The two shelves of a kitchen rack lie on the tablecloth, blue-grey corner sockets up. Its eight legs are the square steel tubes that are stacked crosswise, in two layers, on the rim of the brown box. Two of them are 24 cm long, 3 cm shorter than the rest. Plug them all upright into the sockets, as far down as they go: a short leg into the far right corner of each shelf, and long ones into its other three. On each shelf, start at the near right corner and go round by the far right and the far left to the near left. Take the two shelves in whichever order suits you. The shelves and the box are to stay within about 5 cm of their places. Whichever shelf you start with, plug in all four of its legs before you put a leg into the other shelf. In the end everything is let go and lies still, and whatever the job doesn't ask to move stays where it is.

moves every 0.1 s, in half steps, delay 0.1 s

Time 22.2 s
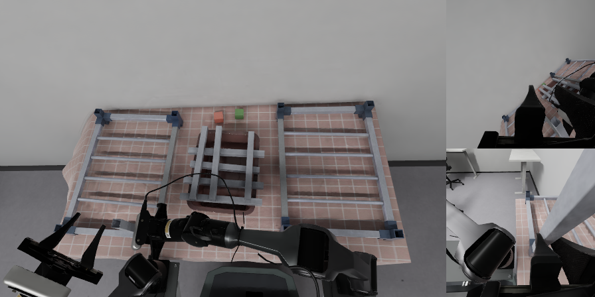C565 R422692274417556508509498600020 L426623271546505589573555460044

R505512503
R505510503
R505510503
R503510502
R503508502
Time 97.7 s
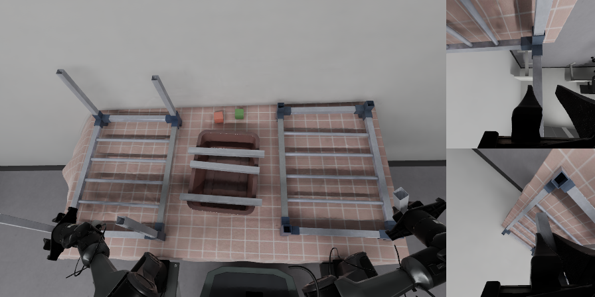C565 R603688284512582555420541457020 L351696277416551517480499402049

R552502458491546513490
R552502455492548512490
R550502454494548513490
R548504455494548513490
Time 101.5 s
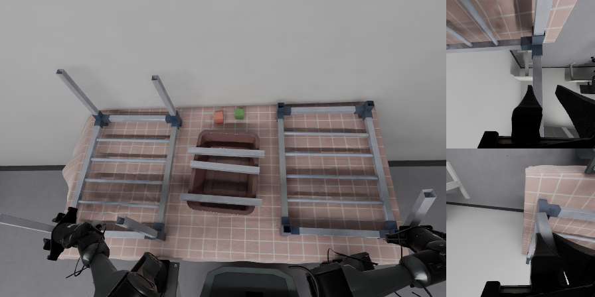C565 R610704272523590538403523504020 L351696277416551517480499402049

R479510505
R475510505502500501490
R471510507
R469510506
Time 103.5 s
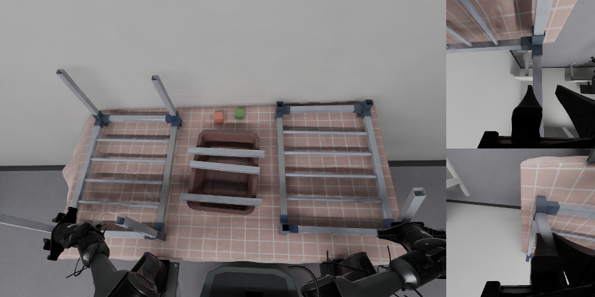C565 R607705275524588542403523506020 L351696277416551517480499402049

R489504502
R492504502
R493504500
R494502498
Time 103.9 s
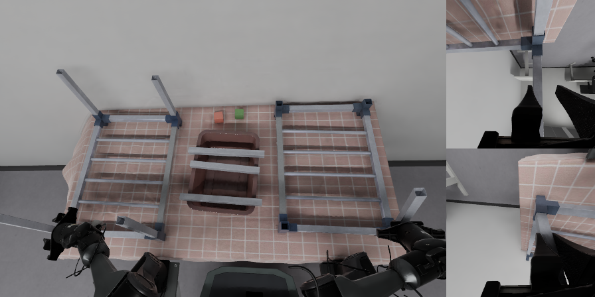C565 R607705276523587543403522507020 L351696277416551517480499402049

R494502498
R497502498
R497502498
R497502498
hold
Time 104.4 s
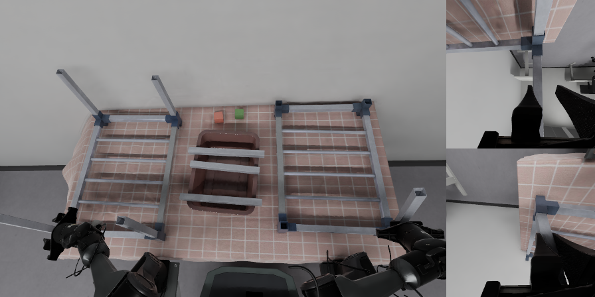C565 R606705276522587543402521506020 L351696277416551517480499402049

hold
hold
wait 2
R504502498503500502490
R505502496505500506490
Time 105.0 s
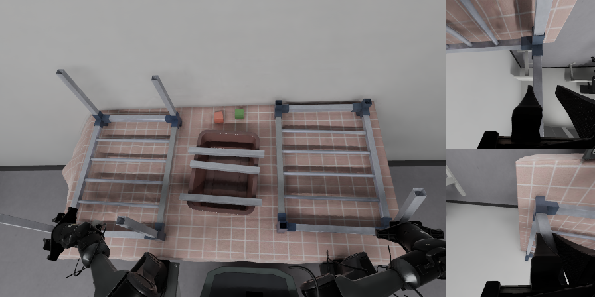C565 R606706276521588543402520506020 L351696277416551517480499402049

R505502496509500508490
R505502496512500508490
R506502495510498507490
R506504495510498507490
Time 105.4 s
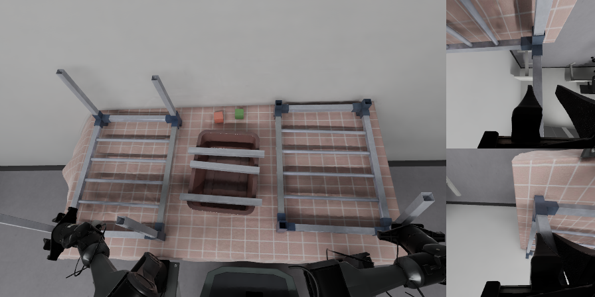C565 R606706275516586547401515507020 L351696277416551517480499402049

R508504496510498507490
R509506494508498506490
R511506491510498507490
R515508488510500507490
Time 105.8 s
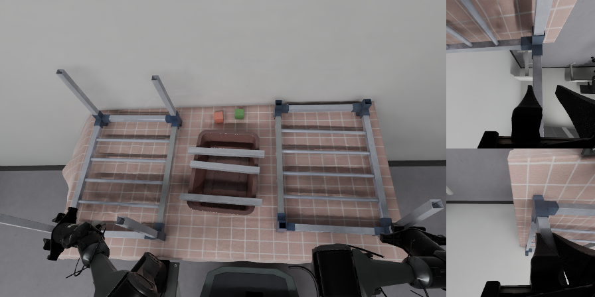C565 R607707274511584553401508507020 L351696277416551517480499402049

R518508488509500504490
R519506486506500502490
R522506486
R526506484501500498490
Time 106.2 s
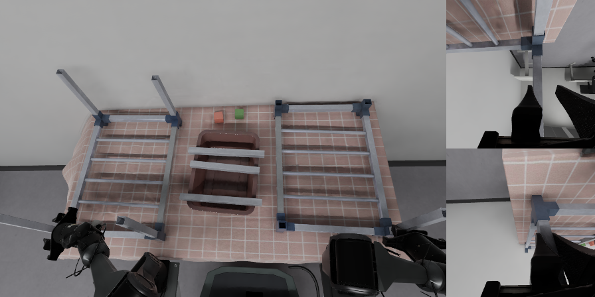C565 R607709273505581558400501507020 L351696277416551517480499402049

R526504484
R525502485497502493490
R525498485496502492490
R523498487494502491490
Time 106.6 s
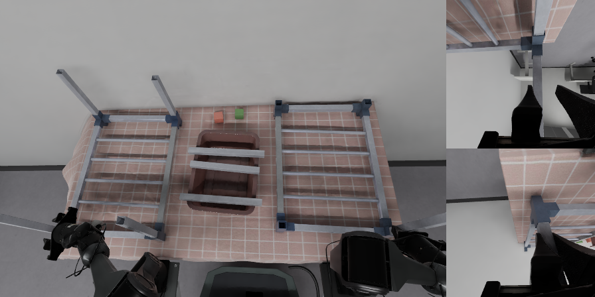C565 R607710273502580561400498506020 L351696277416551517480499402049

R523498487494502491490
R523498487493504488490
R523498487495504489490
R521498487494502491490
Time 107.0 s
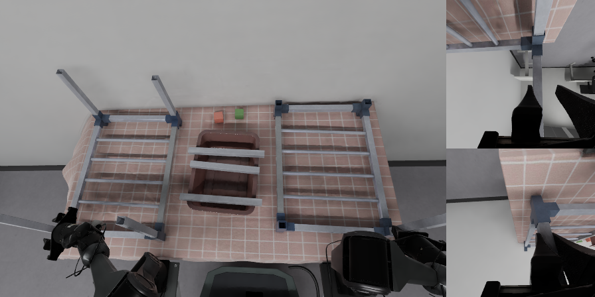C565 R608710273502579561400497506020 L351696277416551517480499402049

R520498489494502491490
R516500491496502492490
R511502495498502496490
R508502496
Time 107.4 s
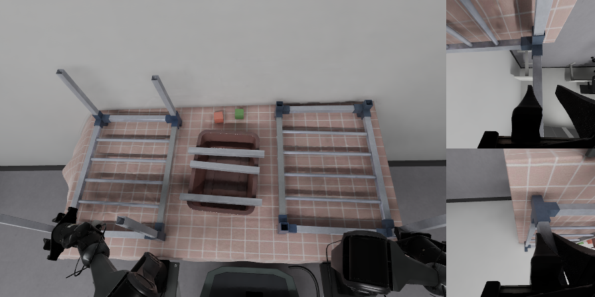C565 R609709272503580560400500506020 L351696277416551517480499402049

R507500497
R504502498
R503502499
hold
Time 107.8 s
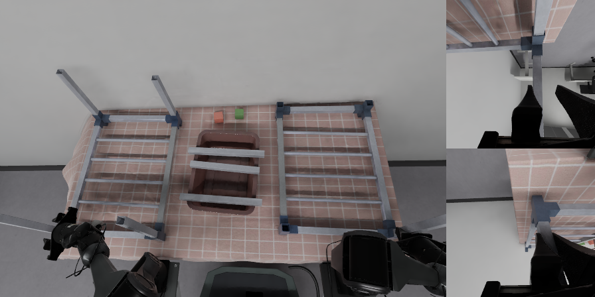C565 R610710272504580559400501507020 L351696277416551517480499402049

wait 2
R500504500
R500508500
R500512500
R500514500
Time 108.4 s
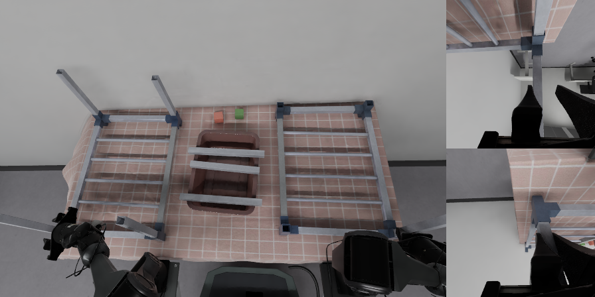C565 R610710272505580559400501506020 L351696277416551517480499402049

R497512501500502500531
R496508502500502500531
R493506503501502503524
R479502510504498508505
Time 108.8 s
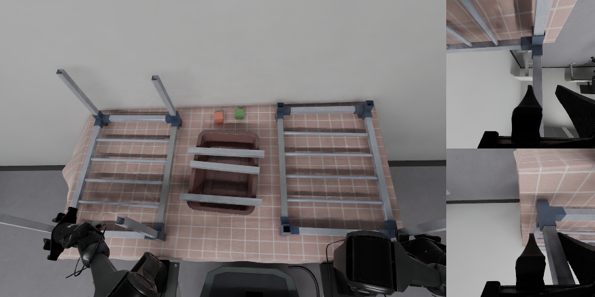C565 R613711270510582556401506509047 L351696277416551517480499402049

R474500514508496510500
R474502514508496510500
R477500513506496509500
R483498510504498508500
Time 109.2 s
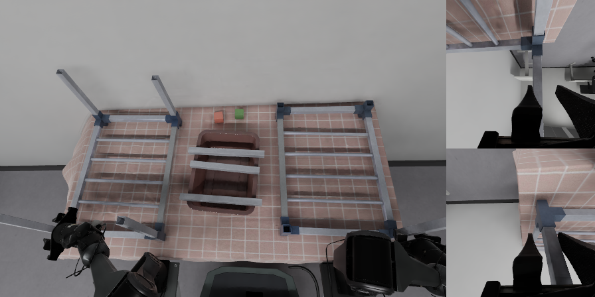C565 R612712270509582557400505508049 L351696277416551517480499402049

R490498508
R491504484491498503500
R494508462479500503500
R495512443469500503500
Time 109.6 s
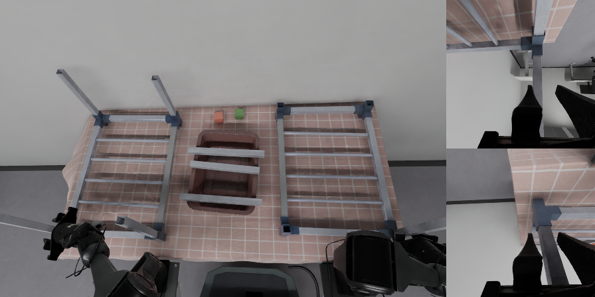C565 R610712270505582557400501508049 L351696277416551517480499402049

R497512433464500502500
R517504436466498494495
R531496444467496485495
R560484461470490473500
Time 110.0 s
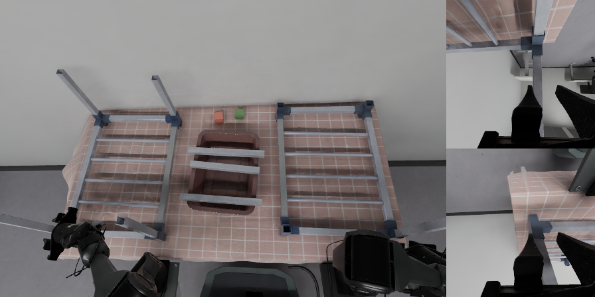C565 R609714262502590543400499506047 L351696277416551517480499402049

R582476476474484463500
R594468494480480458500
R596466505485480458500
R594462515486478459500
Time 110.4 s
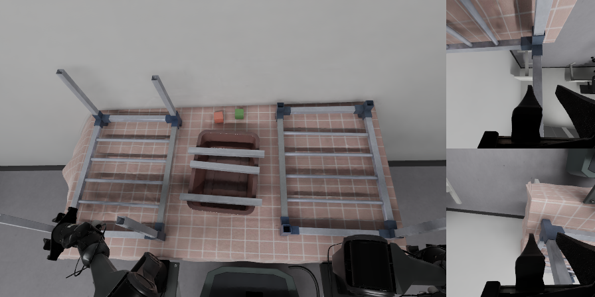C565 R619711260515593534401516497045 L351696277416551517480499402049

R592460521489478459500
R590458527491478460500
R588456531491480460500
R585452536493480461500
